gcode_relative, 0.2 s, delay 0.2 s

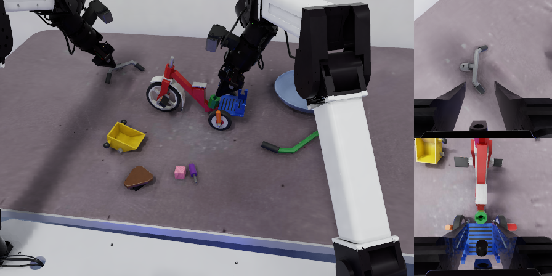R 447 -34 85, 1 47 -88, 100 -3 0, 38. L 554 294 75, 47 -23 -85, -63 -76 -14, 48. Camera -250 -122 550, 74 13 -66, 17 -99 -1

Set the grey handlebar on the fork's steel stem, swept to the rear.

T1 G91 G1 X0.0 Y0.0 Z0.0 A0.0 B0.0 C0.0 S38.4
T2 G91 G1 X3.1 Y2.6 Z-3.2 A1.9 B-1.1 C-1.2 S48.9
